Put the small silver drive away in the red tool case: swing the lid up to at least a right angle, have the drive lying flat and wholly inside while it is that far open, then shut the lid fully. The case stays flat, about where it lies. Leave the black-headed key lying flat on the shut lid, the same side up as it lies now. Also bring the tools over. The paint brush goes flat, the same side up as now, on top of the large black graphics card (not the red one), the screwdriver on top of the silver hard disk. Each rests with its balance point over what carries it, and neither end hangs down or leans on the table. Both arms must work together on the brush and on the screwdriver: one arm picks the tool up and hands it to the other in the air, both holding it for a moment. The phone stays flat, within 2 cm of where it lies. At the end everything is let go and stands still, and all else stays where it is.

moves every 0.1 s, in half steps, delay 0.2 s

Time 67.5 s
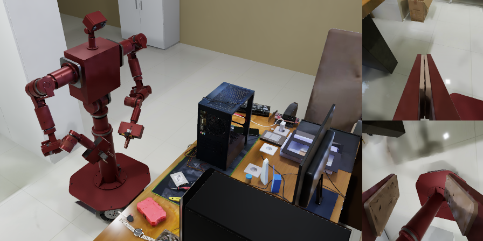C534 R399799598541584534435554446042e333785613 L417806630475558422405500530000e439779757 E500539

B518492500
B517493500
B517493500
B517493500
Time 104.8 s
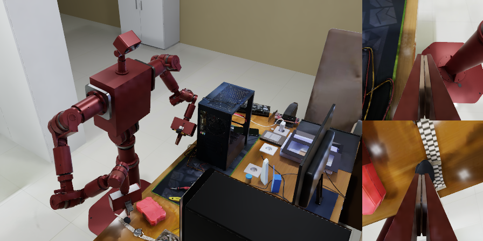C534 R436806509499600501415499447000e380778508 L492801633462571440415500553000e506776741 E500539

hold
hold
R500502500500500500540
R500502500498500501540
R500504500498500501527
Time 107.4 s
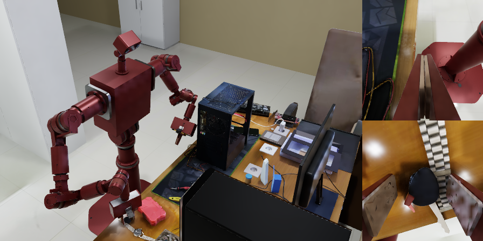C534 R435819509500600500417500445046e372779508 L492801633463571440415500553000e506776741 E500539

R500500500500500500476
hold
hold
hold
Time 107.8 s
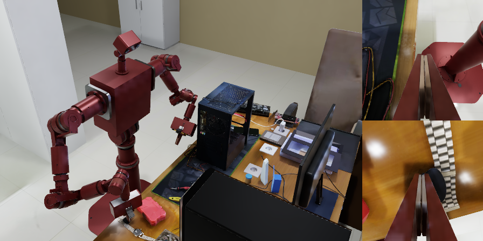C534 R436818509501600499417501444000e373779508 L492801633463571440415500553000e506776741 E500539

hold
R499490498
R499478498
R498456501
R500438500
R500446500
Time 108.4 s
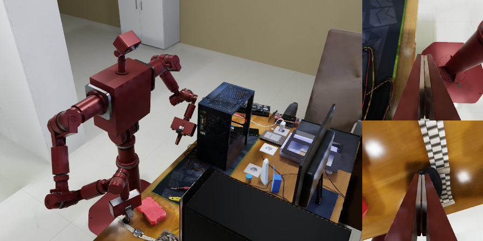C534 R435816508499600499417499444000e374778507 L492801633463571440415500553000e506776741 E500539

R500458500
R500478500
R502494499
hold
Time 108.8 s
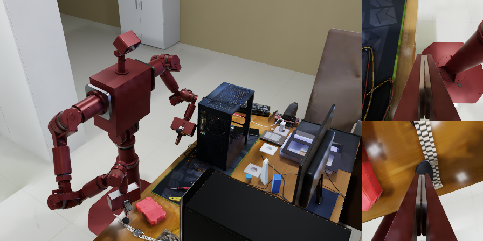C534 R435806508499600499417499444000e379776505 L492801633463571440415500553000e506776741 E500539

hold
R498502501502500499540
R498502501502500499540
R498502501501500502527
R500502500501500502506
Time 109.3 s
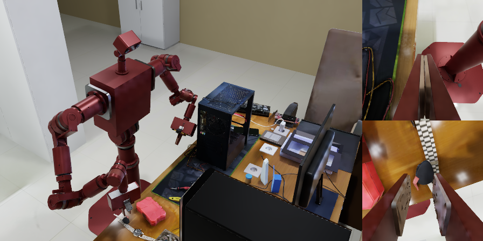C534 R435805508500600499417499444030e379776505 L492801633463571440415500553000e506776741 E500539

hold
hold
Re495494489
Re495494489
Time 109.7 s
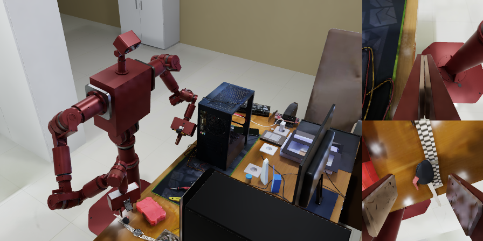C534 R435805508499600500417499445046e379776505 L492801633463571440415500553000e506776741 E500539

hold
hold
hold
R496518498500504500500
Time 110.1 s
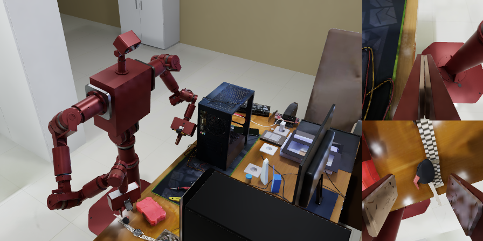C534 R435805509499600500417500444046e378776504 L492801633463571440415500553000e506776741 E500539

R494536494500506500500
R492546496500506500500
R492546496
R493540497
R497532499
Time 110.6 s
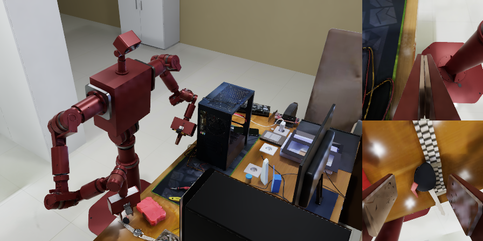C534 R434812508500600501415501447046e374777505 L492801633463571440415500553000e506776741 E500539

R500522500
R500514500
R500506500
R497502499
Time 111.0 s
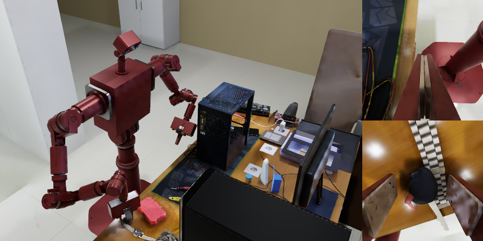C534 R434818508500600501415500447046e371778506 L492801633463571440415500553000e506776741 E500539

hold
hold
hold
hold
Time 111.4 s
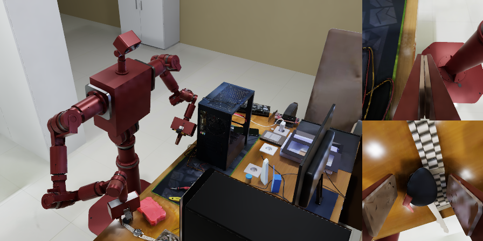C534 R433819508500600501415500447046e370778507 L492801633463571440415500553000e506776741 E500539

R500500500500502500460
R500500500500502500460
R500502500500500500475
hold
R498500501
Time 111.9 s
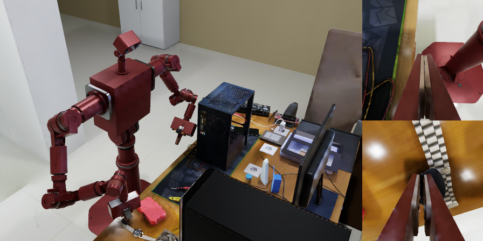C534 R434818508501600500415501448001e370778507 L492801633463571440415500553000e506776741 E500539

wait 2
R500488500
R500476500
R502456499
R502440499
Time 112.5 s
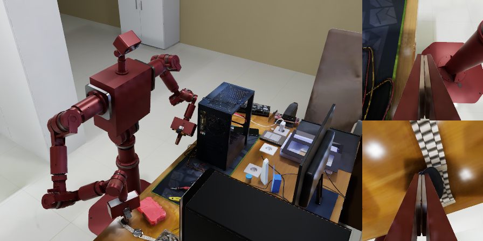C534 R433817507500600500415500448000e371778506 L492801633463571440415500553000e506776741 E500539

R502446499
R502460499
R500480500
R500494500
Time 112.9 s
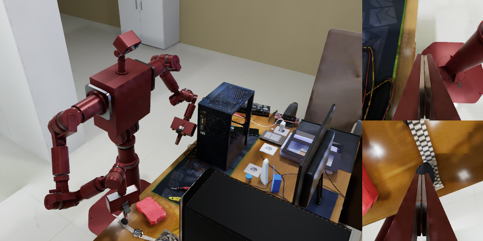C534 R433806507500600500415500448000e376776503 L492801633463571440415500553000e506776741 E500539

hold
hold
R500502500500500500540
R501502502500500500540
R501502502500500500527
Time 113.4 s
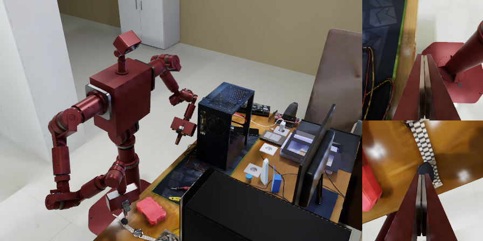C534 R433805507500600500415500448010e377775503 L492801633463571440415500553000e506776741 E500539

R503504501500500500506
hold
Re497494488
Re497494488
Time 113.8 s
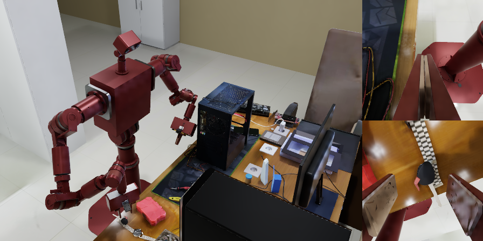C534 R434805507500600500415500448046e377775503 L492801633463571440415500553000e506776741 E500539

hold
hold
hold
R494520499
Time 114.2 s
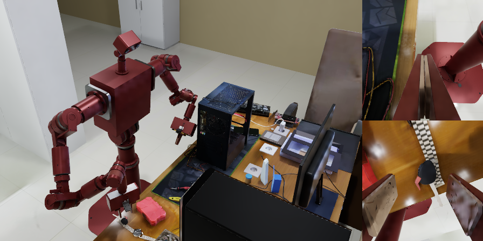C534 R434805507500600500415500447046e376775502 L492801633463571440415500553000e506776741 E500539

R488542501
R486550500
R487550499
R493542500
R497534502
